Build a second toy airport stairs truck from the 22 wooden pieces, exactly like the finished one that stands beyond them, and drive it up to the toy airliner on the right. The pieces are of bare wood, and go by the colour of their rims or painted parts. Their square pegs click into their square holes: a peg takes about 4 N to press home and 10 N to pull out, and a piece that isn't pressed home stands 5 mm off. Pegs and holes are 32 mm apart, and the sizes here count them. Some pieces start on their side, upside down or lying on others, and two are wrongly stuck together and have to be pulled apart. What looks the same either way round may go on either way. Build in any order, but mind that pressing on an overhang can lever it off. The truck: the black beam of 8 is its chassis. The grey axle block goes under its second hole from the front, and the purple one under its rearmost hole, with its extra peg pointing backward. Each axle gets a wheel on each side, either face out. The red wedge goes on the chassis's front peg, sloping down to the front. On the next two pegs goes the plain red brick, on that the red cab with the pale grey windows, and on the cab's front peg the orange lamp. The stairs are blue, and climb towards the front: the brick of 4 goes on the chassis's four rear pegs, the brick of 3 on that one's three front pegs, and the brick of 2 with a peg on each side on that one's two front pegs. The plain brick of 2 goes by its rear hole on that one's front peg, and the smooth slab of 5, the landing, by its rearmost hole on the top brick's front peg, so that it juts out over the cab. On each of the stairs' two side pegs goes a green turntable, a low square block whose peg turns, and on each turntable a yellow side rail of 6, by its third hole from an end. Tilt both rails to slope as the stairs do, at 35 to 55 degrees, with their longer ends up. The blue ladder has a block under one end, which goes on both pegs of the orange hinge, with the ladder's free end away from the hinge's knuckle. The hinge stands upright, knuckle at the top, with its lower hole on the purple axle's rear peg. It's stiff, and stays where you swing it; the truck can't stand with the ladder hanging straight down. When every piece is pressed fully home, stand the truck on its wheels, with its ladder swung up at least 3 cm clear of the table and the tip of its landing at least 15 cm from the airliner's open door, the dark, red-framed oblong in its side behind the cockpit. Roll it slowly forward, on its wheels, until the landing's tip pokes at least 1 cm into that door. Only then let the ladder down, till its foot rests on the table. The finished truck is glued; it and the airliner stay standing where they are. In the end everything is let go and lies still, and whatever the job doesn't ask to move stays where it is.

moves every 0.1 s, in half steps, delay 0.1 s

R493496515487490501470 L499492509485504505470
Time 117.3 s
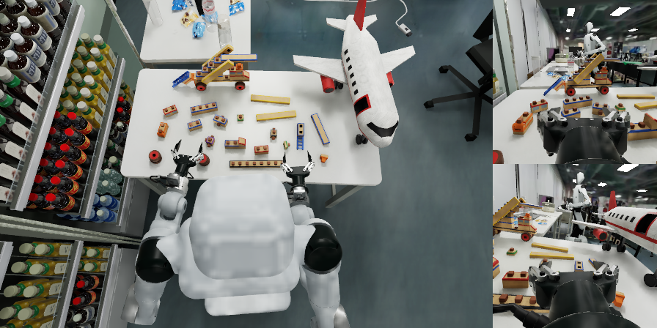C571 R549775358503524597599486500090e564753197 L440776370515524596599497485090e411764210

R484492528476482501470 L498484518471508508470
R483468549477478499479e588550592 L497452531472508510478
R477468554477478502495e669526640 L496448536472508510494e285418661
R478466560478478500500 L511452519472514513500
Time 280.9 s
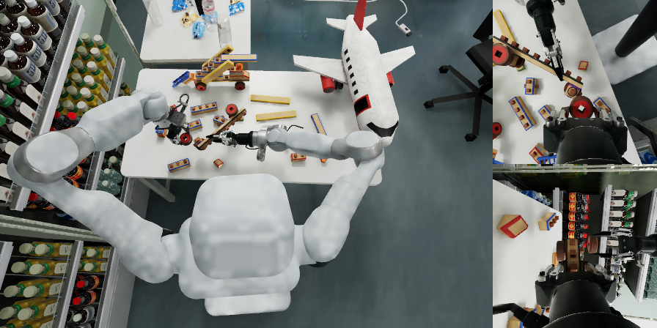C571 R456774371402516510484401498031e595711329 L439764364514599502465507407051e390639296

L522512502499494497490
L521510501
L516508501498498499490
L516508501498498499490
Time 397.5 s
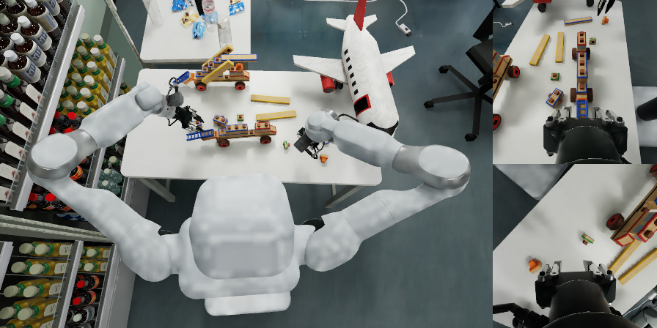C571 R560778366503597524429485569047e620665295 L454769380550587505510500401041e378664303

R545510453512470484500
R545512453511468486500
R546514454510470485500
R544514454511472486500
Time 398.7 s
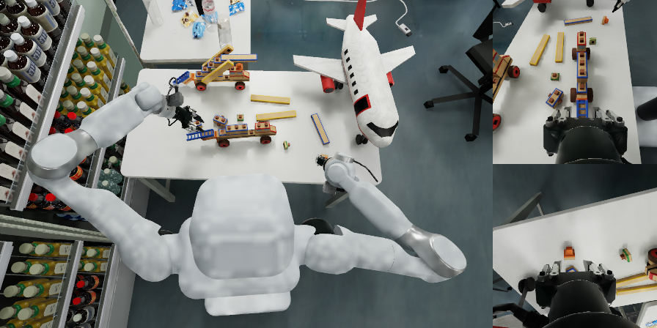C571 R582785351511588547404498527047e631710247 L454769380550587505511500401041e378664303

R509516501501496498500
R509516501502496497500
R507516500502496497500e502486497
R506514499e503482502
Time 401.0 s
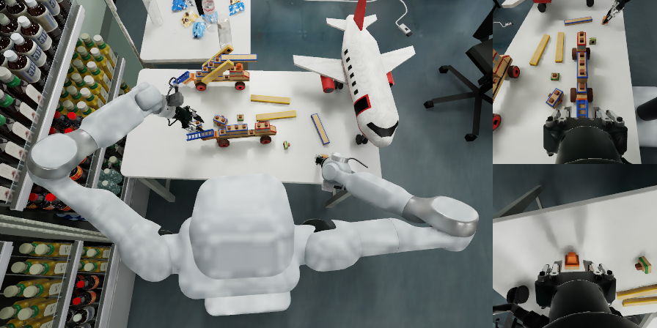C571 R585801359512586549403499524047e633688269 L454769380550587505511500401041e378664303

R501504498498502499460e498492511
R500502500500500500464
R500500500500500500470
R503500499500500500470
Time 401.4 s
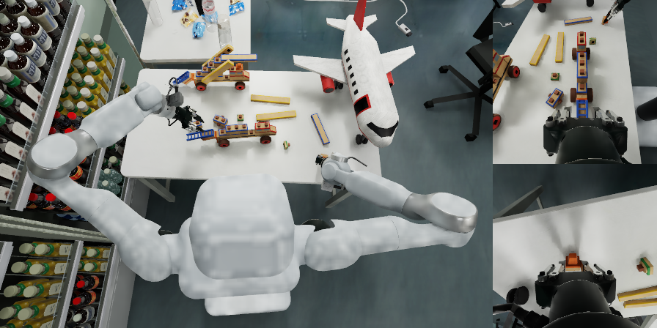C571 R585801358512587548403500525031e632687271 L454769380550587505511500401041e378664303

R501500498500500500470
Re498494503
Re498494506
hold
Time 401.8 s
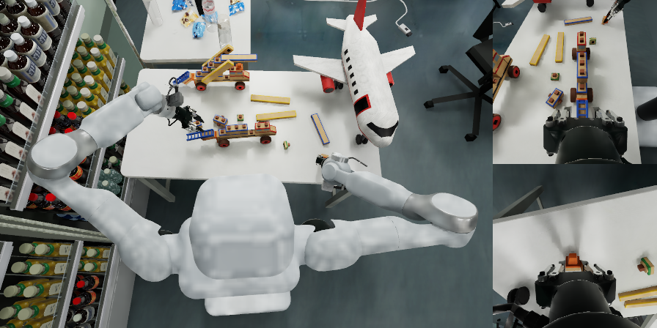C571 R585801358512587548403500525031e632687271 L454769380550587505511500401041e378664303

hold
hold
R500484500496504502490
R500466500493508503490
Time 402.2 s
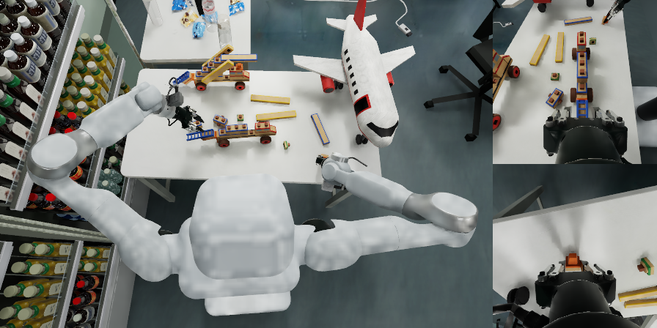C571 R586801357513588546403500526031e632686272 L454769380550587505511500401041e378664303

R489454510489518510490
R481454511482524513490
R477452525481524511490
R468456527481524511490
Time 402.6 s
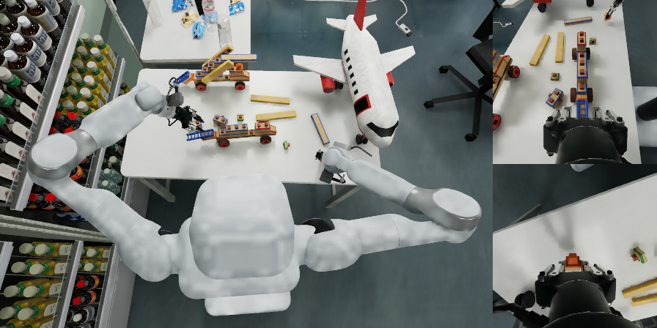C571 R582794357511593534408497539031e631682275 L454769380550587505510500401041e378664303

R464460529480526513490
R463466528481526514490e470462562
R463466531481526514490e474474552
R459470526480526516490
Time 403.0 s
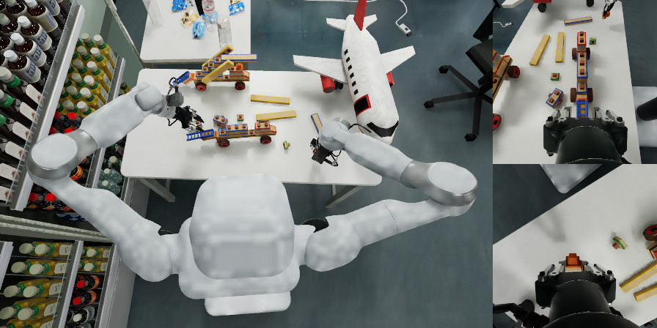C571 R572786361504599515419494558031e624671290 L454769380550587505510500401041e378664303

R460470529481524519490
R461472527481524519490
R463472528481524519490
R460472529483524520490
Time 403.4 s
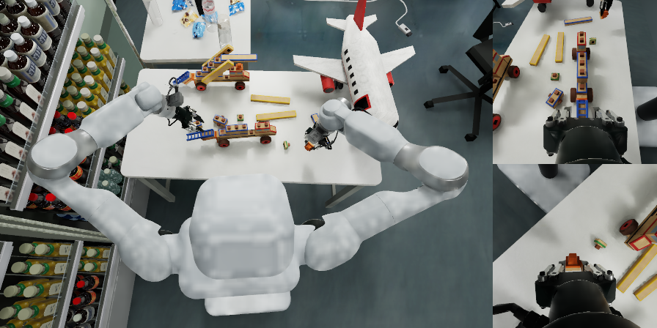C571 R564781364492600501430493571031e620668298 L454769380550587505510500401041e378664303

R460472529483524520490
R459474526482524521490
R458474528483524522490
R459476526485522524490
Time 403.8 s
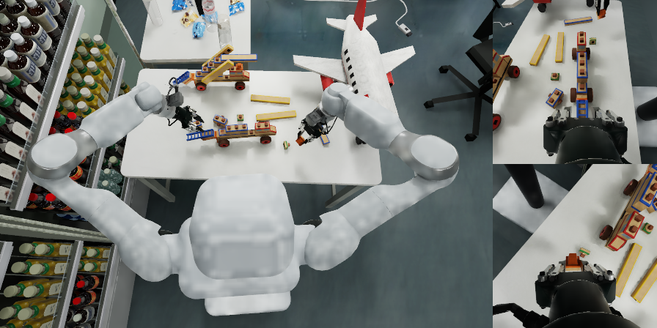C571 R552775368473596489446494584031e616668305 L454769380550587505510500401041e378664303

R458476525484522525490e495520518
R458476525484522525490
R457476527485522526490
R455476526487522527490
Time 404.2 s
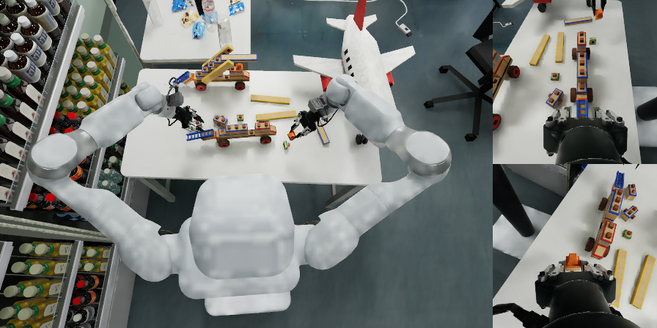C571 R544770372455588484459495591031e615672308 L454769380550587505510500401041e378664303

R456478524487520527490
R454478523489520528490
R453480525489520528490
R454480523489520531490
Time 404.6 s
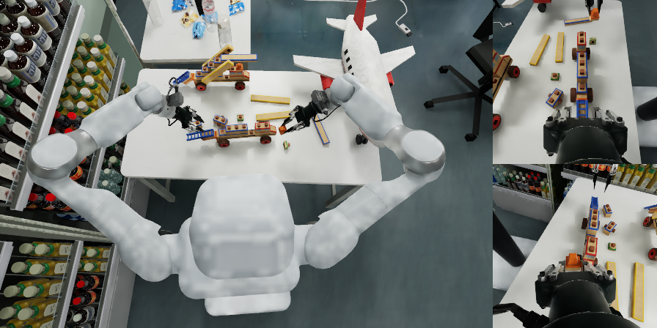C571 R532765377433573485475497597031e615676310 L454769380550587505510500401041e378664303

R459486523492518528490
R466490519492514523490
R471492515494512520490
R486496510498508511490
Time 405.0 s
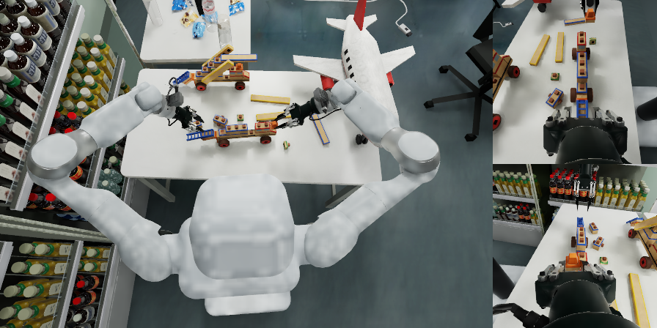C571 R525762380420559489485499599031e615681311 L454769380550587505510500401041e378664303

R492508505498504506490
R492512505498504506490
R493518503498504506490
R494514506498504506490
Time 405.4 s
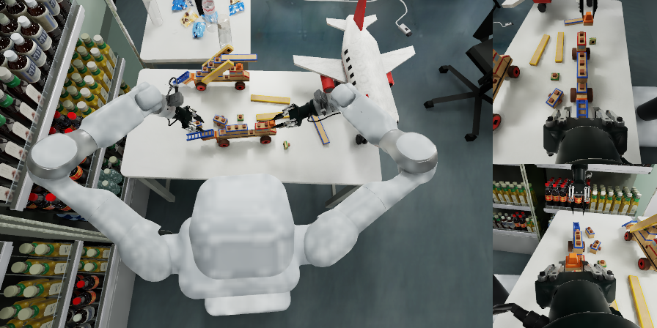C571 R523763381417554491489499599031e615683312 L454769380550587505510500401041e378664303

R494514506498504506490
R494514506
R492514505500502504490
R495506504e502516501
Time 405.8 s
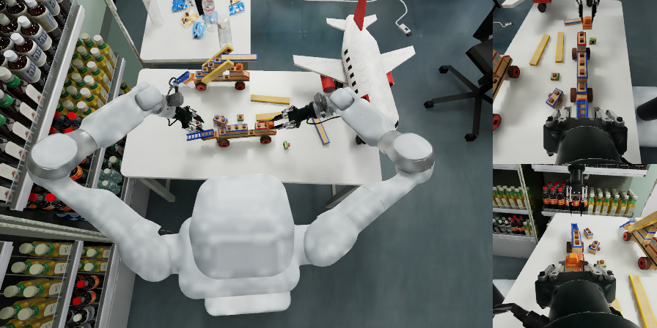C571 R521766381414550493491499600031e615686312 L454769380550587505510500401041e378664303

R499504502e504512498
R501498503
hold
hold
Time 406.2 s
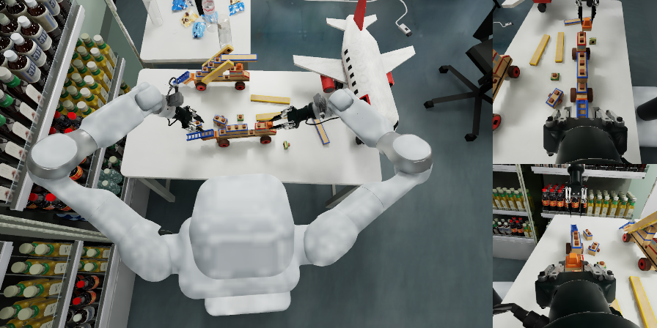C571 R521767382414550493491499600031e614687313 L454769380550587505510500401041e378664303

R494502510
R486502517
R485500516
R489500514
R491500513
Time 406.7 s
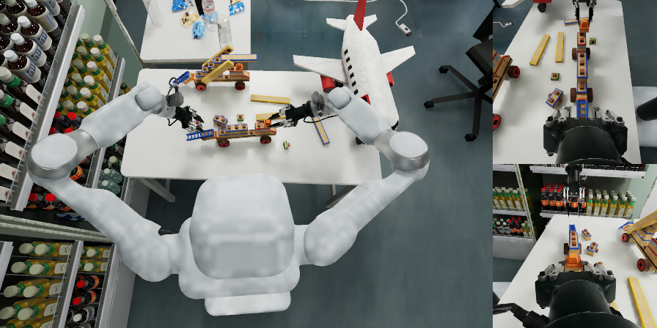C571 R519767384414550493491499600031e613688315 L454769380550587505510500401041e378664303

R493502507
R498502503
R499504502
R497506501
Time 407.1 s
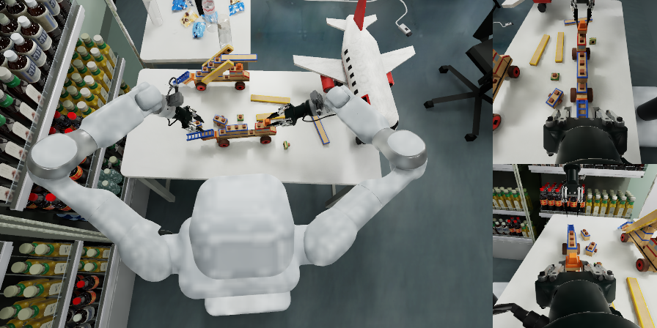C571 R518767385414550493492500600031e612688316 L454769380550587505510500401041e378664303

R497508501
R497508501
R497510501
R497510501
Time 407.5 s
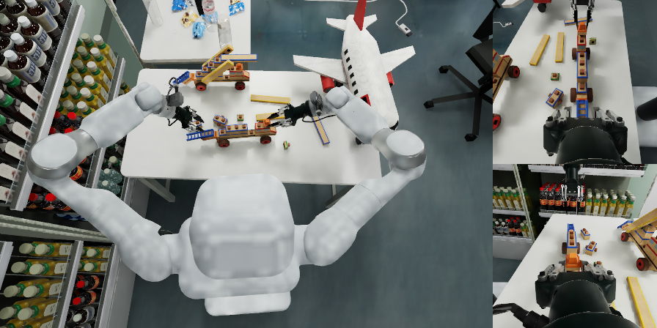C571 R518769385414550493492499600031e612689316 L454769380550587505510500401041e378664303

R499508502
R500506500
hold
hold
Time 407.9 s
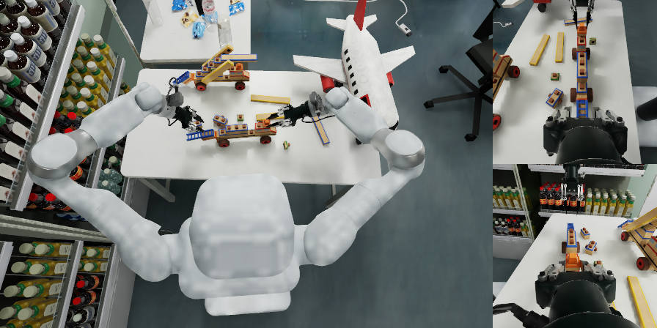C571 R518770385414550493492499600031e612689316 L454769380550587505510500401041e378664303

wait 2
R501508498
R501512498498500499490
R503518495
R506522494498500496490
R506520494
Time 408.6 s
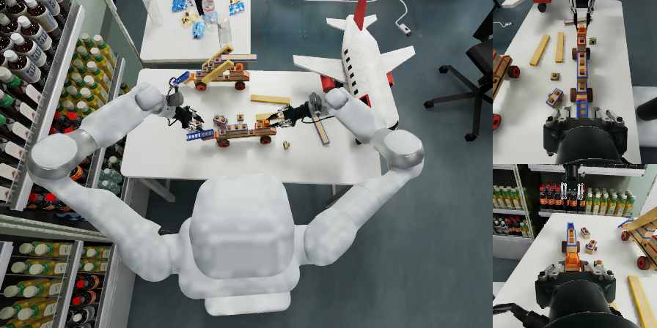C571 R518771385414550493492500600031e611689317 L454769380550587505510500401041e378664303

R503516495
R505516496
R505516496
R506516494
R504504498
R502494501500500500490
R502494501
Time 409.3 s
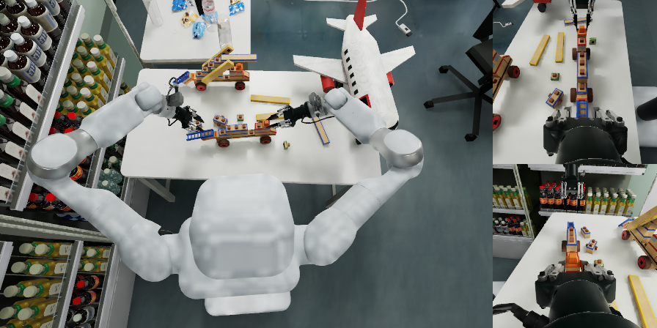C571 R518771385414550493491500600031e611690317 L454769380550587505510500401041e378664303

R500496500
R501496503
R501496503
R501496503
R499496502
R499496502
R499496502
R499496502
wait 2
R500500500
R500504500
R500504500500500500514
R500504500498500499511
R500504500498500499510
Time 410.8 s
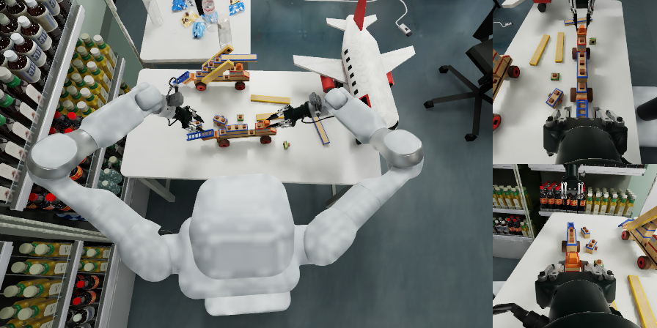C571 R518771385414550493491499600035e611690317 L454769380550587505510500401041e378664303

R501506498
R499506497
R499506497
R502506497
R513498499
R523490501
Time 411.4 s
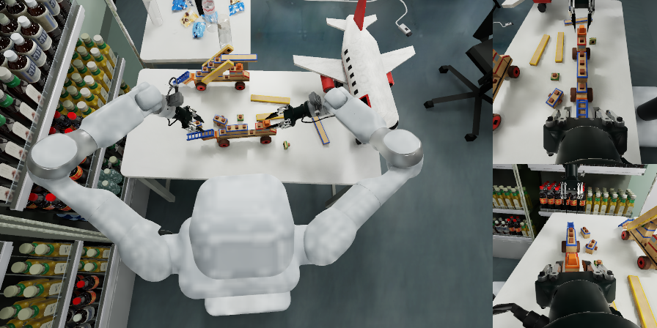C571 R518771385414550492491500600041e611689317 L454769380550587505510500401041e378664303

R545476508
R558466509
R541476510 L501508520502512508506
R515488507 L505516541505524515506
